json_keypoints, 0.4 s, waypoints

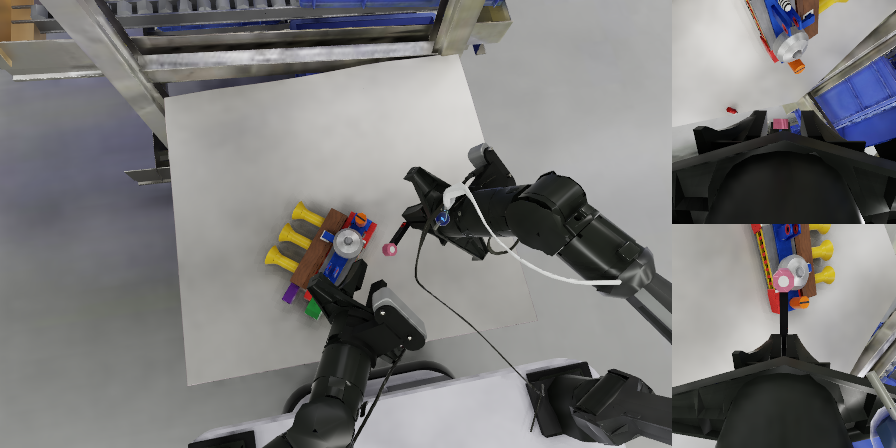R 317 -70 141, 30 39 -87, 70 53 48, 4. L 238 20 161, 73 -40 -55, 67 55 50, 31. Camera 161 84 750, 27 -6 -96, -19 -98 1
{"right": {"points": [281.0, -116.6, 245.7, 308.7, -76.5, 135.3, 325.7, -63.6, 146.9]}, "left": {"points": [149.6, 68.1, 226.8, 254.7, 34.0, 173.4, 220.5, 6.2, 148.2]}}

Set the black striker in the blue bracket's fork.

{"right": {"points": [274.8, -97.2, 244.9, 303.4, -51.8, 137.1, 317.0, -41.1, 147.1]}, "left": {"points": [149.5, 68.3, 227.0, 254.4, 34.1, 173.5, 220.6, 6.5, 148.5]}}
